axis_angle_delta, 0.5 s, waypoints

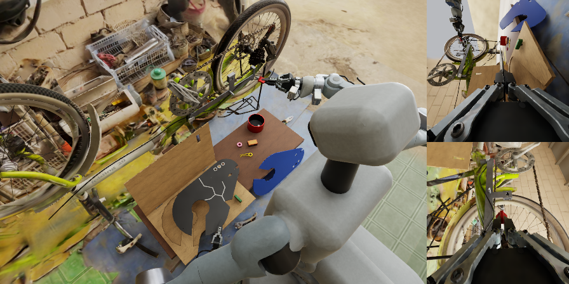R 484 -319 585, 78 62 -1, 0 1 100, 7. L 227 160 247, 59 -80 -6, -10 0 -100, 3. Camera -18 423 1436, 41 -36 -84, -67 -74 0

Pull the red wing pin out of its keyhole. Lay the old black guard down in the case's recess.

right position: 0.0 0.0 0.0; gripper: 0.0
left position: 0.4 4.5 -4.1; rotation: 0.03 -0.97 -0.26 4.8; gripper: 0.0
